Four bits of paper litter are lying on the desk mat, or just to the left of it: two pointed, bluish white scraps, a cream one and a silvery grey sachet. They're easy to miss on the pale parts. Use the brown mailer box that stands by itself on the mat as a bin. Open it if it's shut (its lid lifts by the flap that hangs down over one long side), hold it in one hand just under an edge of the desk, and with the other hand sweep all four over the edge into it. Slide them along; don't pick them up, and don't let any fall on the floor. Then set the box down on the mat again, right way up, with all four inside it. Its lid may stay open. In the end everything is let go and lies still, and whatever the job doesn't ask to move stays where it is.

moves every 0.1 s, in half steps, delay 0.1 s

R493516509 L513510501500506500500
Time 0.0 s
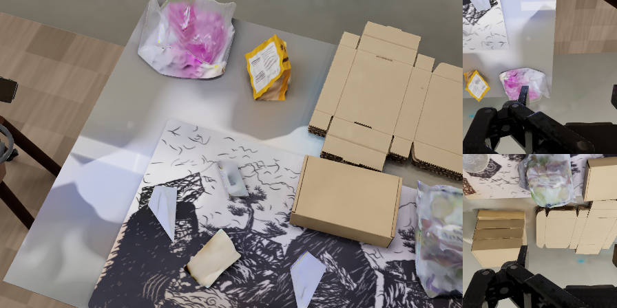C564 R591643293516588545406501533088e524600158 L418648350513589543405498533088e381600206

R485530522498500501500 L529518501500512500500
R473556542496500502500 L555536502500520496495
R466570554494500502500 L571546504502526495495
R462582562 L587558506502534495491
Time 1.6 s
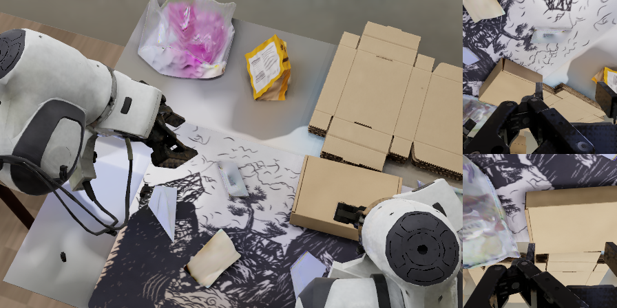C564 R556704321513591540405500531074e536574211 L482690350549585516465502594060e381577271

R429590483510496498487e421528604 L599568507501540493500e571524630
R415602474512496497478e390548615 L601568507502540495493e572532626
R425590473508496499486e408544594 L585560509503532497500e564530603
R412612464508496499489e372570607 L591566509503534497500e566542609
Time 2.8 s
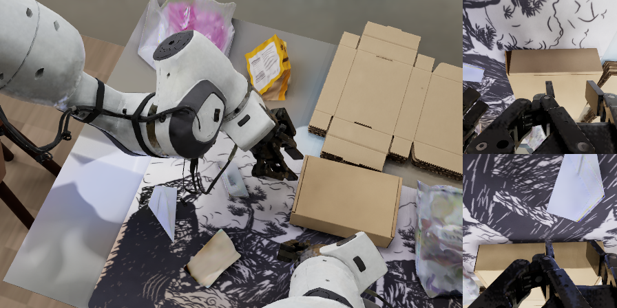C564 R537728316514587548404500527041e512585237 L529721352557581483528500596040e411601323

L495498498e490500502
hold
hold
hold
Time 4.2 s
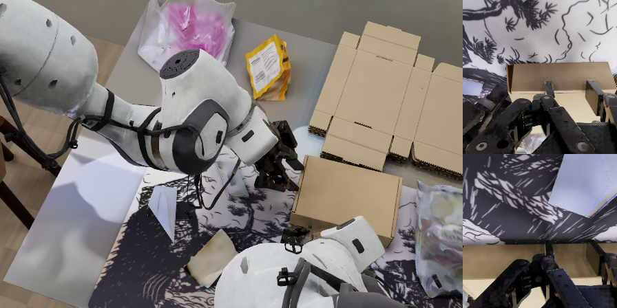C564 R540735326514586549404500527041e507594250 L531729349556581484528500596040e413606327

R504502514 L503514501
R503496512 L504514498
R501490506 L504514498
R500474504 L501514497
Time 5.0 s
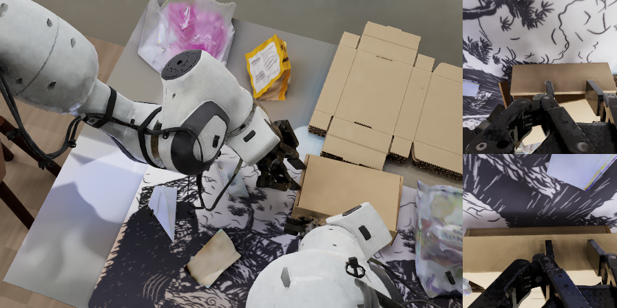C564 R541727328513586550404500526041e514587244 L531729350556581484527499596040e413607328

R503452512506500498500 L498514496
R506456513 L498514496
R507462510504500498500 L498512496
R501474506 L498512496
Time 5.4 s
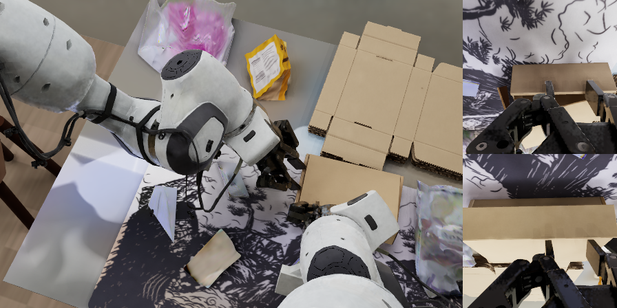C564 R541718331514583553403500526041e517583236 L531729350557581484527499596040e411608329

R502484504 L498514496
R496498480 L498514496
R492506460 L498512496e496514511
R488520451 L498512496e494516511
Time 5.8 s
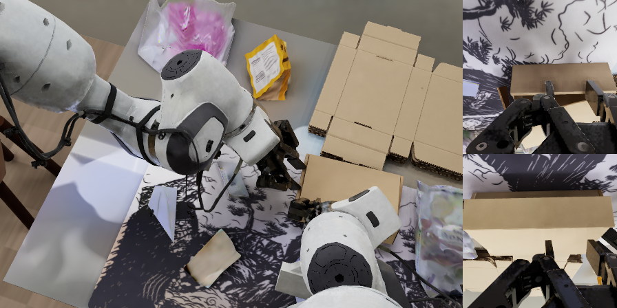C564 R541715329515583553403500526041e517582232 L531729350557581484527499596040e411608329

R490526461 L498514496
R497536484 L498512496
R500544500 L498512494
R508540525504500498500 L498512496
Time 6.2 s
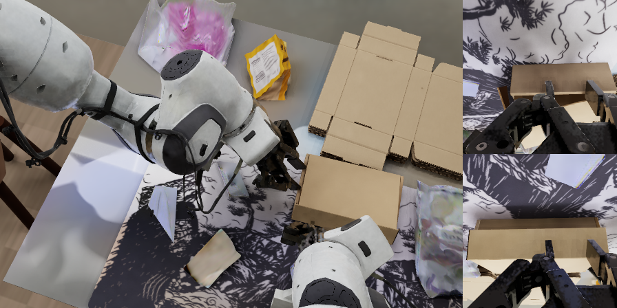C564 R539720322515583553403500526041e513583232 L531729350557581485527499596040e410609330

R509532542506500499500 L498512494
R507488547506500499500 L498512496
R507450543506500499500 L498512494
R509422546506500499500 L499512494
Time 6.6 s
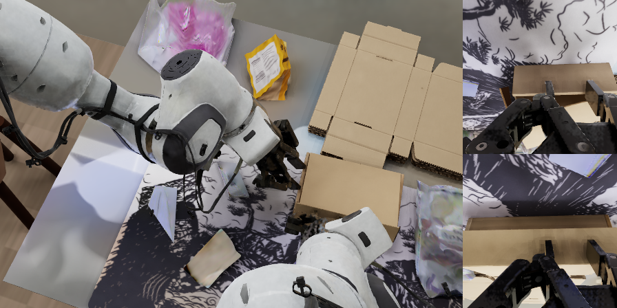C564 R541723330516581557404500526041e508590242 L531729350557581485527499596040e410610330

R513422555506500498500 L499510492e493514509
R518428573502500499500 L499510494e493514509
R520432581497502499500 L499510492
R521446589488500503500 L497512488
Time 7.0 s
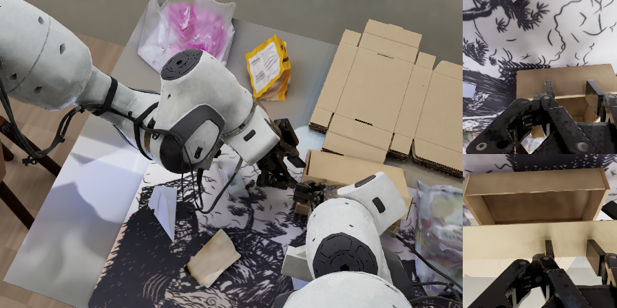C564 R544709340516580558404500526041e519582235 L531730350556581485527499596040e409611331

R521460585480500504500 L505500496
R519482568476500506500 L501496506
R514488553483500505500 L497498503
R508498544484500503500
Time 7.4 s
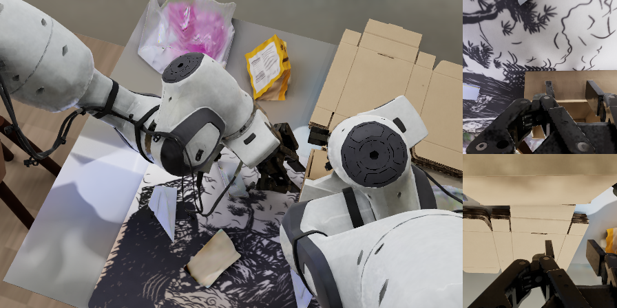C564 R549701355513586548404500527041e533578237 L531731349556581484528500596040e410611331

R505502537485498504500
R514504557475500507500 Le490508507
R514514568469500509500 Le490510507
R506516550478500505500
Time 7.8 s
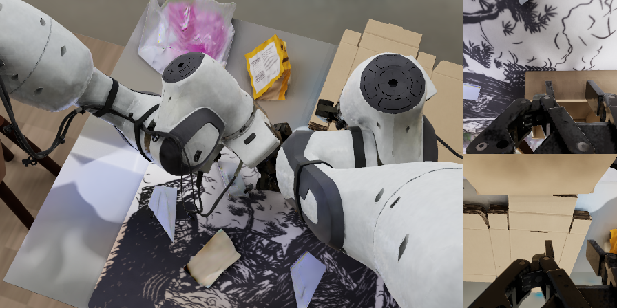C564 R552701365509594534404500527041e537580244 L531731349556581484528500596040e409611331

R498508520494500501500
R499502492 L503498497
R504500494
R505502502
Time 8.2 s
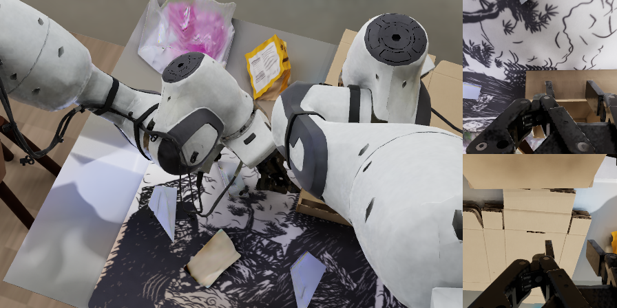C564 R551702369507596528404500527041e534583251 L531731349556581484528500596040e408612332

R500504500
hold
hold
hold
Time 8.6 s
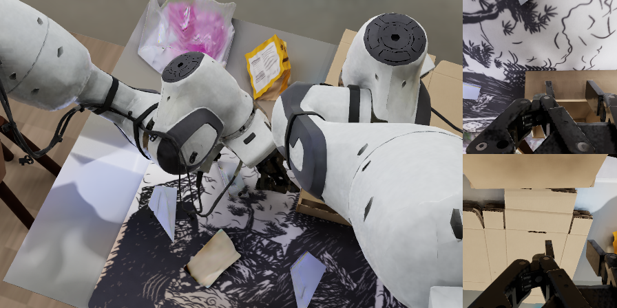C564 R552703369508596528404500527041e534583250 L531731349556581484528500596040e408613332

hold
R496500476 L507486501496500491495
R489500450502500499500 L513472501494500481495
R479498411504500500500 L515472494493500473492
R477498392 L512480482493502473495
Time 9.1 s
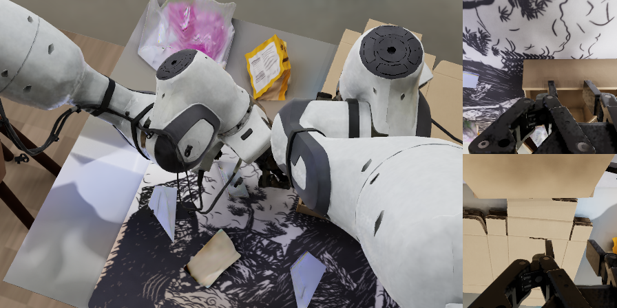C564 R550703363509595528404501527041e537581246 L533727350563576482527500596034e403616334

R481500395504500500500 L515490470494502476494
R487500429 L510496483497500488500
R488504431 L507500482498500490500
R488506451502502499500 L506498489499500494500
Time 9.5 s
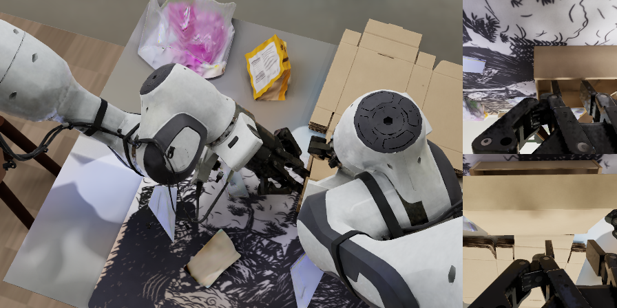C564 R547703345509595531404500527041e552576232 L535726345572566479528500596028e395626338

R485514439506502499500 L503500492
R488522436506500498500e540500467
R480534433519500494500e516498476
R487530449532500493500
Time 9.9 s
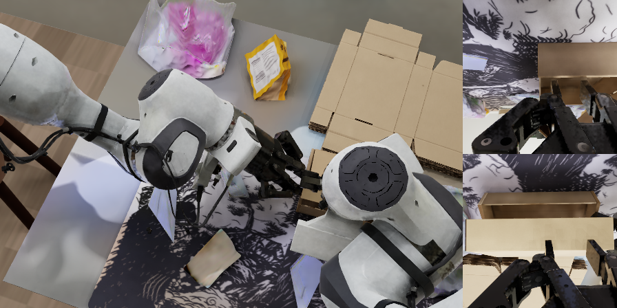C564 R544707333510593534404501528041e559575226 L535726344574564479528500596028e395628339

R493540459541500489500
R485554450544498490500
R484562448549498488500e462500527
R486572447555498487500e448502536
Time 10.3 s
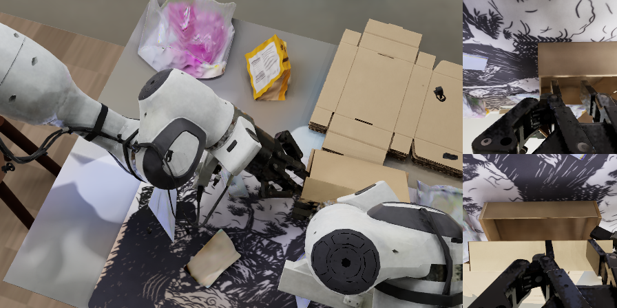C564 R542712327516586548404502528041e557575226 L535725344574564479528500596028e395627339

R486556462549496492500e456502530
R483536481540494498500e465502524
R484518494528494503500e478502514
R491506499512496503500
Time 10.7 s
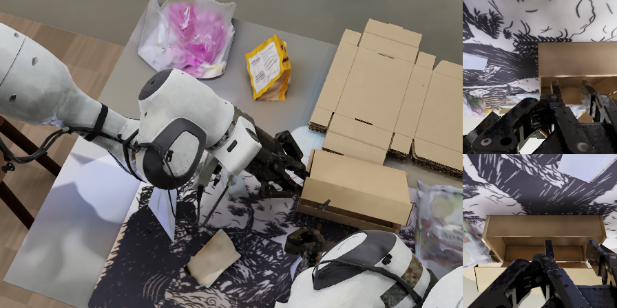C564 R541720321521574564404502528041e552575230 L535726344573564479528500596028e395627339

hold
R501496502
hold
hold
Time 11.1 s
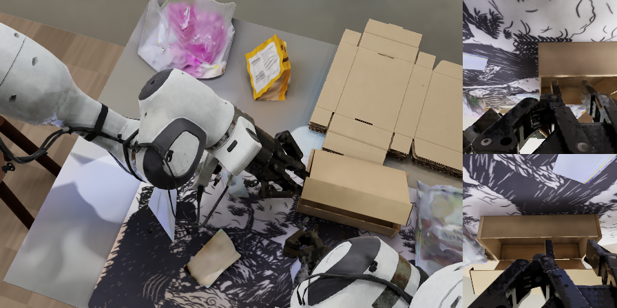C564 R540720321519572567404500527041e551575231 L535726344573564479528500596028e395627339

hold
hold
hold
R504510515 L501506502
R508520529 L501510502
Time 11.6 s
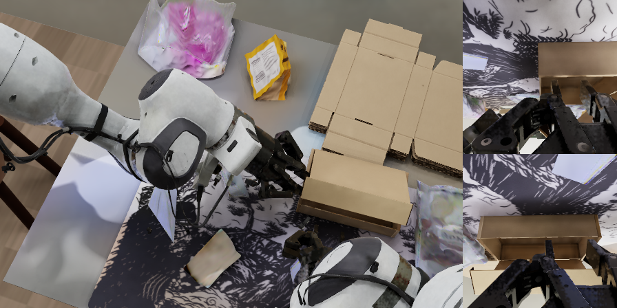C564 R541720321519572567404500528041e550575231 L535726344573564479528500596028e395627339

R509526542 L503514501
R506522543 L503514501
R508510544500502500500 L502510499
R510504544 L502510499
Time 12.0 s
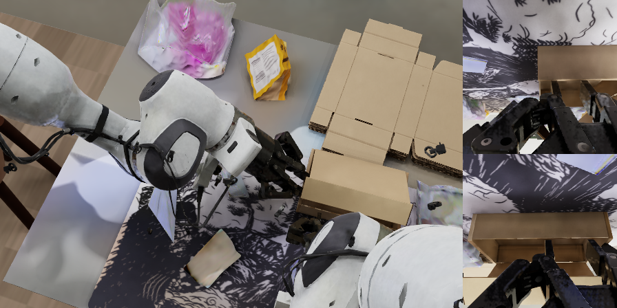C564 R543724329520572567404501528041e540578239 L535727344573564479528500596028e395628339

R508488538498504496500 L502510499
R509474531496504495500 L502510499
R507456527496504495500 L502510499
R508448529498504496500 L502510499
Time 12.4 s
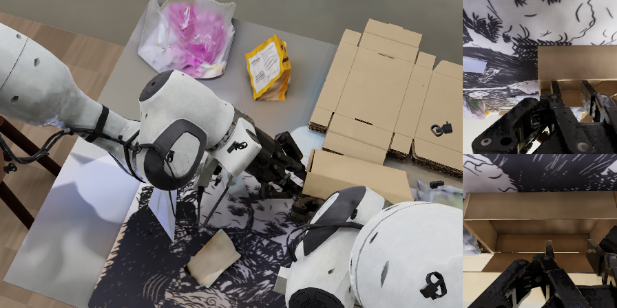C564 R545720336524572565405504531041e538579241 L535727344573564479528500596028e395628339

R510446537497502497500 L502510499
R510448544494500501500 L502510499
R514450557486500504500 L502510499
R516458556483500505500 L502510499
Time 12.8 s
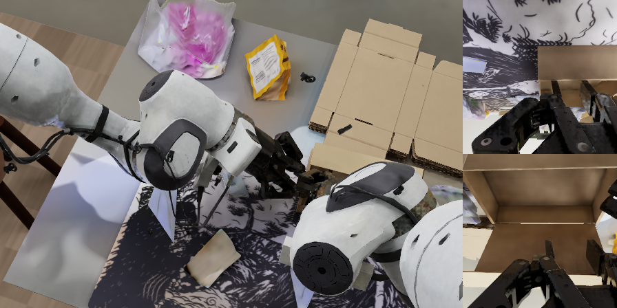C564 R548709345525574563405505532041e545577237 L535727344573564479528500596028e395628339

R508478538486500504500 L502510499
R502494525486500502500 L502510499
R505496526484500503500 L502510499
R506486539483500505500 L502510499
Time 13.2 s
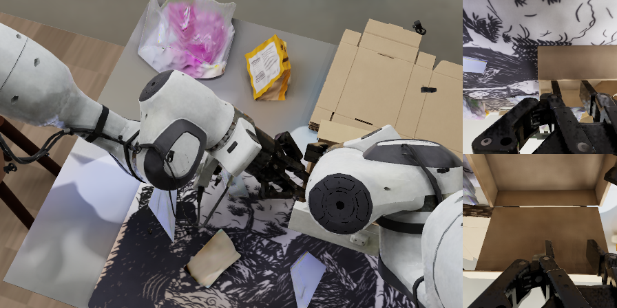C564 R550704352523580555405506532041e544577239 L535727344573564479528500596028e395628339

R508488538483500505500 L502510499
R501496523486500504500 L502510499
R506498528486500504500 L502510499
R507500532485498506500 L502510499
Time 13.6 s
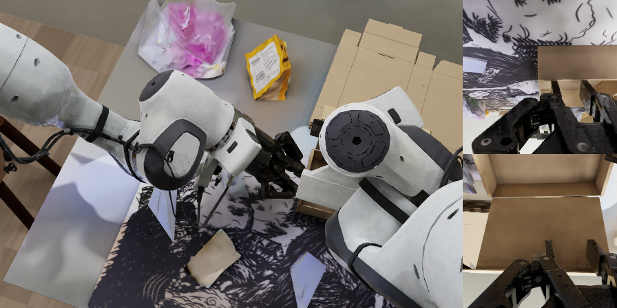C564 R552702358521586546405506531041e543578241 L535727344573564479528500596028e395628339

R512500554474496511500 L502510499
R509508566467496514500 L502510499
R511512580462498518500 L502510499
R502512556476498515500e475534563 L502510499
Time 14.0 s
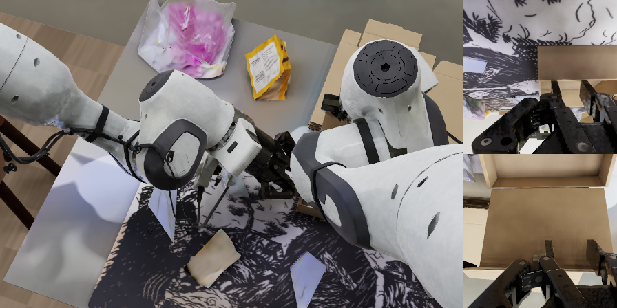C564 R555702366516593534405506529041e541580247 L535727344573564479528500596028e395628339

R495506524493498505500e483516527 L502510499
R491502493 L502510499
R498502494 L502510499
R503500503 L502510499
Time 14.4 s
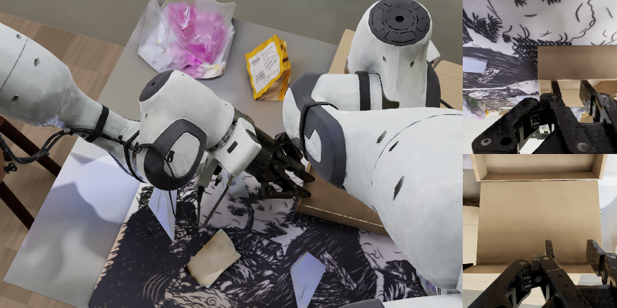C564 R555703372509597524404502528041e538585254 L535727344573564479528500596028e395628339

R496502502 L502510499
R496502502 L502510499
L502510499
L502510499
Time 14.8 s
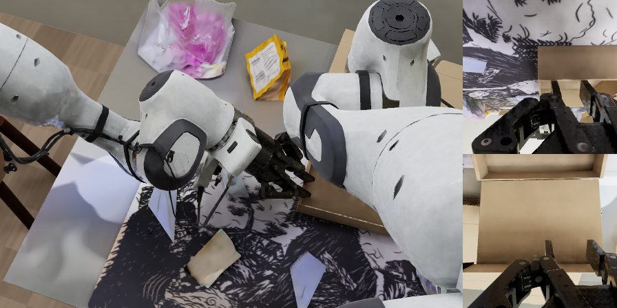C564 R555703372510597524404503528041e538585254 L535727344574564479528500596028e395628339

L502510499
L502510499
L502510499
L502510499
R496496480498494501500 L494494502500500504500
R493490459499488503500 L487478506502500510500
R488484427498480505500 L482472510501488523500
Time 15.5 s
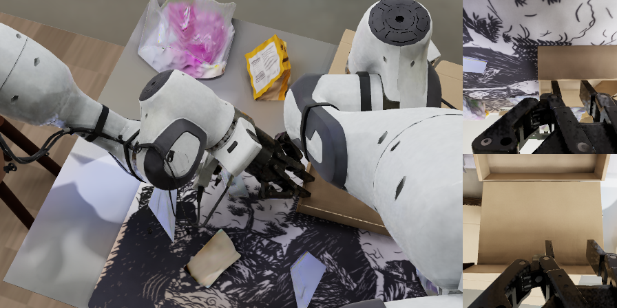C564 R555703371509597524403503525041e539584252 L535726345573566479528500596028e397625338

R487484410499474507500 L483474512500474530500
R486496406497470503500 L487486510502466534500
R485506410498466501500 L488494514502464534500
R484514413497466499494 L482496519500466535500
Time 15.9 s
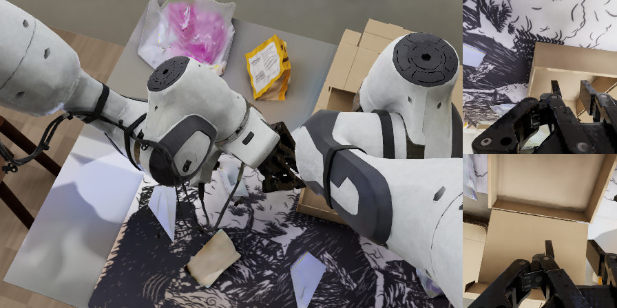C564 R552701353502597522400501506041e546577239 L531721347559580491509504600028e408604326

R483514414496466500494 L482496519500466535500
R483514414496466500492 L488498518500466535500
R483514414496466500500e555494439 L494500516500464535500e515498494
R484516411496466502494e563498438 L492510521497460538500
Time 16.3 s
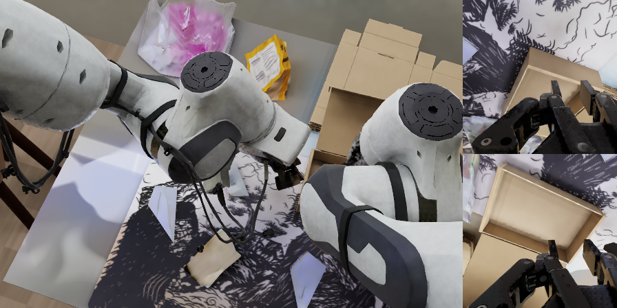C564 R549704338498598519401501483034e552575229 L529719349543590501488504599028e422591310

R483516409496466502500 L496508526498456540500
R485516410496466502494 L506500515490454537500
R484514413497466499500 L508502509483456527500e506540543
R483514414496466500495 L507510506477460518500
